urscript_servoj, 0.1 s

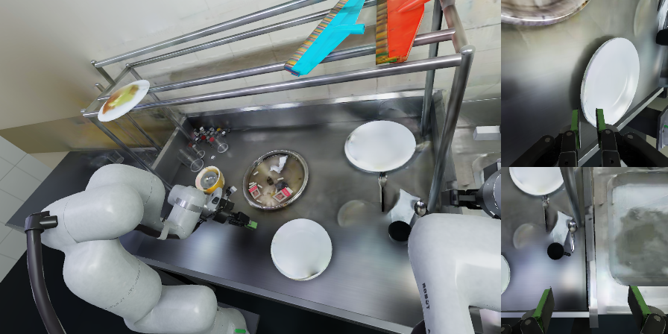R joints -3 -64 -7 -161 -3 125 -7, 346 -356 402, 48 1 -88, 2 -100 0, 88. L joints 15 4 5 -152 -55 126 70, 369 299 90, 7 -68 -73, -7 -73 68, 22. Camera 0 -205 959, 53 49 -69, 30 -87 -39
servoj([-0.0539, -1.1134, -0.1228, -2.8030, -0.0502, 2.1795, -0.1246]) # right
rq_move(0) # right
servoj([0.2669, 0.0739, 0.0843, -2.6538, -0.9655, 2.2077, 1.2186]) # left
rq_move(191) # left

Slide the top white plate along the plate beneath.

servoj([0.2025, 0.0064, 0.0221, -2.7711, -1.0609, 2.3577, 1.2208]) # left
rq_move(190) # left
